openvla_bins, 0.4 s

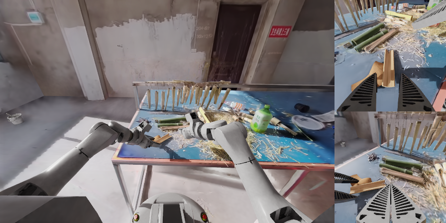R 81 118 782, -36 13 93, 89 -25 38, 0. L -72 200 800, 48 33 81, 69 43 -59, 63. Base. Camera 598, 0 -87 -49

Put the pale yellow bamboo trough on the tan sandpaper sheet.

128 128 128 128 128 128 0 128 129 128 127 128 127 136 128 128 128
